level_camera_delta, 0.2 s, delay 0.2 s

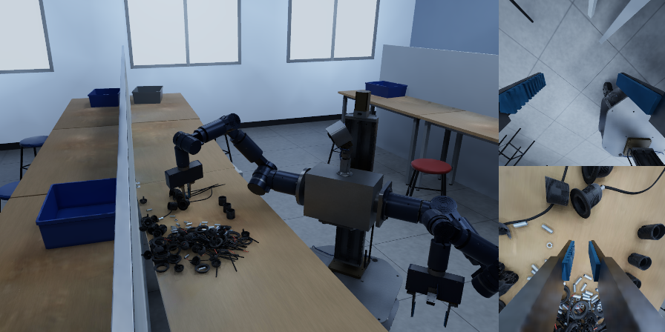R -285 767 1703, 0 97 26, 84 -14 53, 19. L 578 910 1070, -4 99 -10, -87 2 50, 92. Base. Head -58 32. Camera 871, 0 34 94, 100 0 0

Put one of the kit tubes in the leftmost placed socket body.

R483530402513496526499 L500500500500500500500 B500500502 E500499
